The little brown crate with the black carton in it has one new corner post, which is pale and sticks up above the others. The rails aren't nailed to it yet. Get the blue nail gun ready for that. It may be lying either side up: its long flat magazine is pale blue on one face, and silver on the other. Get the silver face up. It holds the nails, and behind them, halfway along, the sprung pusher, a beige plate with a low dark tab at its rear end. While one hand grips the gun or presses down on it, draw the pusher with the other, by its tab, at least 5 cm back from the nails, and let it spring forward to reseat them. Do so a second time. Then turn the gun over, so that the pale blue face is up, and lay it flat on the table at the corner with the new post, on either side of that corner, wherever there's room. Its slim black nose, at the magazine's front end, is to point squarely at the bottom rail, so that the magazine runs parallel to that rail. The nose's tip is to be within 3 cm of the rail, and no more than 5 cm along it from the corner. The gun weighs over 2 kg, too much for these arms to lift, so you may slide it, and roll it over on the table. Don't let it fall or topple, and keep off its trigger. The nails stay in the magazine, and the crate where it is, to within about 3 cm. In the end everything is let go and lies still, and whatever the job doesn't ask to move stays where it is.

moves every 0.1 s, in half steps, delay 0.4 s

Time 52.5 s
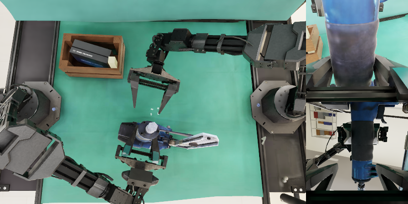C578 R494645274479509403403489520068 L494656264521507598597512479049

R503494497
R503494497
R503494497
R503494497
R501496498
R501494498
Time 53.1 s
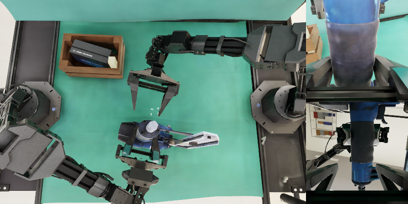C578 R494645273479508403403489521068 L494656265520507598597511479049

R501496498
R501496498
R500496500
R505496491497500503500
R510498482
R507500467499498504500
R502500454
R496500449
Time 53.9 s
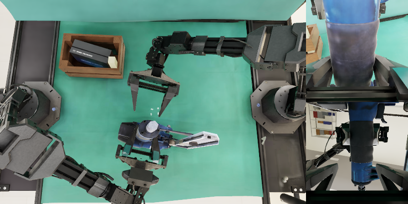C578 R495645272479506402403491521068 L494656265520507598597511479049

R492500454
R491500464
R494500474
R494498479
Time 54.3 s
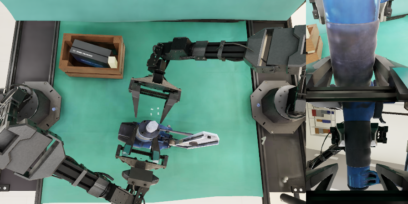C578 R495646264480506402402490519068 L494656265520507598597511479049

R496498483
R495498485
R495498485
R496498483
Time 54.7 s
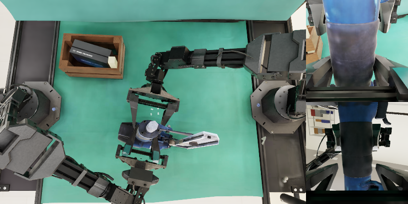C578 R494646259480506402402490519068 L494656265520507598597511479049

R495498485
R498500490
hold
hold
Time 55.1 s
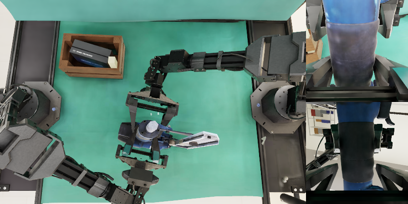C578 R493646256480506402402490519068 L494656265520507598597511479049

hold
R497498503499502504460
R499500502500502503460
R499500502500500503460
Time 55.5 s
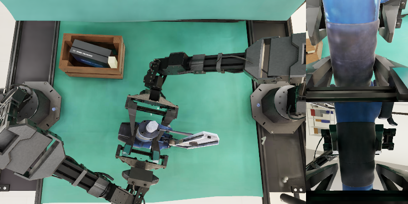C578 R493646255480506402402490519068 L494656265520507598597511479049

R497500503500502500460
R497500503500502500460
R497498503500500500460
hold
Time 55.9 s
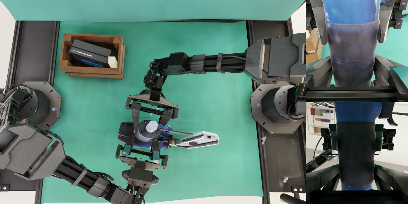C578 R493646255480505402402489519050 L494656265520507598597511479049

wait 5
L500502500499500502520
L498504499499500502520
L498502499500500503517
L496496499
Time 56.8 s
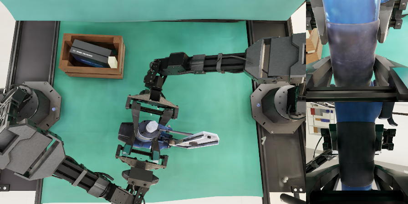C578 R493646255480505402402489519050 L494656265520507598597510479050

L495494496
L495496496
L497496497
L496498489
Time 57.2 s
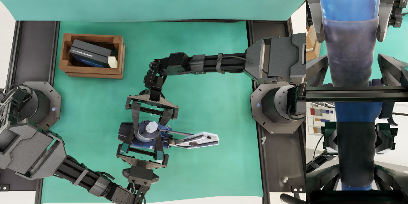C578 R493646255480506402402489519050 L494657265520508598597510479068

L495496478
L489496451
L486496430
L478498418499508502500
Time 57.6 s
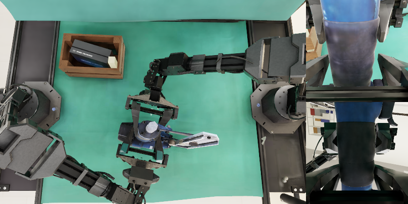C578 R493646255480506402402489519050 L494657265520508598597511480068

L473500414499514504500
L477500428499514504500
R497500495503502500490 L473502430498518506500
R496502489506502500490 L468502430498522506500
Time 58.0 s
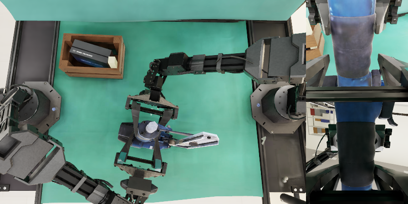C578 R493646255480506402402489519050 L491656254522508597597511477068

R496502486507502498490 L466502435499522507500
R497502476514500499490 L459500434498526509500
R496506465521500497490 L454498434497530510500
R496506465524500497490 L456494441495528509500
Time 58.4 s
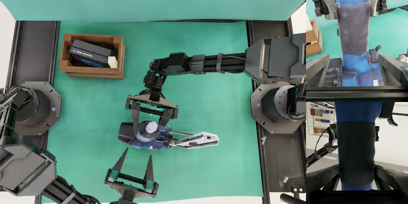C578 R493646254480506402402489519050 L487657243530509595594514469068

R496508455528500498490 L450494442497528510500
R496510449534500497490 L447494442498530509500
R496512449533502499490 L450494447498528509500
R497516442537500497490 L446496446498528509500
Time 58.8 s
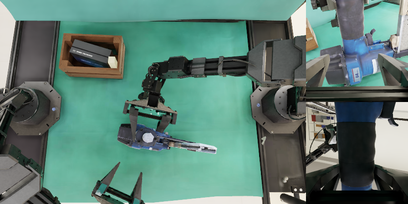C578 R492646249480517404402489518050 L479658230546512588586520452068

R496520434542500497490 L444498449497528510500
R501528428547494498490 L453496460496524507500
R507534424547490501490 L464494472498518506500
R514538428547484501490 L482494487499510502500
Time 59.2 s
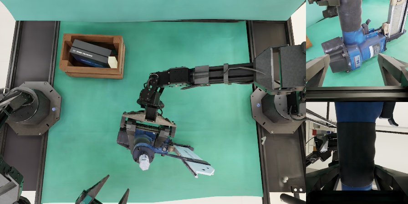C578 R490648240480536409402489517050 L471659220559515579575525439068

R516540432544482501490 L493494499
R520546436541480501490 L496494502
R525550440541478501490 L499492502
R532552444543476502490 L499492502
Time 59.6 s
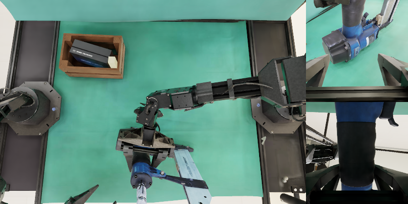C578 R491652229484557419401486509050 L465659215566518573568527432068

R536554449543476502490 L499492502
R538556456541474504490 L499492502
R540556463539476504490
R543554468537474506490
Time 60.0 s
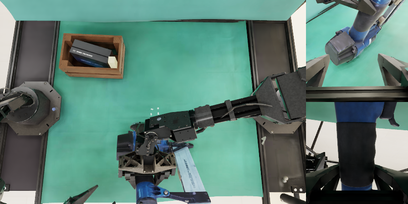C578 R495660217494577436402484491050 L465659215566518573568527431068

R545554472538474508490
R545554478536474510490
R547554482536474510490
R549552489535470511490
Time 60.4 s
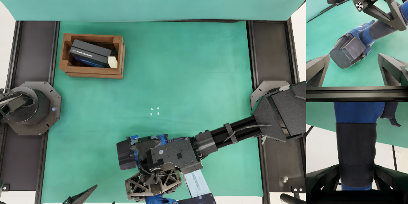C578 R501669211499588453405485473050 L465658215567518572568526431068

R549552495534468513490
R545544509528464511490
R539536522523460510490
R526520543513456509490
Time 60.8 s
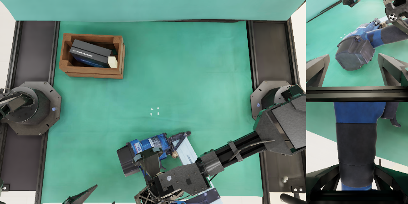C578 R507677209500596472410487457050 L465658215567518572568526431068

R511504562508452506490
R488486582503452508490
R471480596501456508490
R467476579501474511490
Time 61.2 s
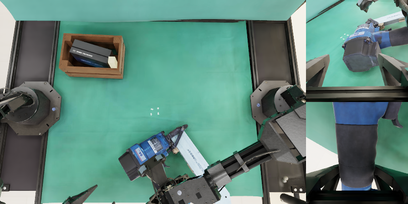C578 R515687211502599485422492437050 L465658215567518572568526431068

R461478583502478510490
R459478588501474508490
R464478579502476507490
R456480589503478508490
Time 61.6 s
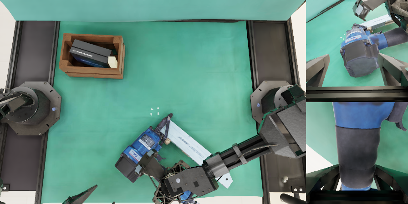C578 R515688220506599485443491419050 L465658215567518572568526431068

R452482593503476508490
R451482585502480510490
R445486589502480510490
R442490595503476508490
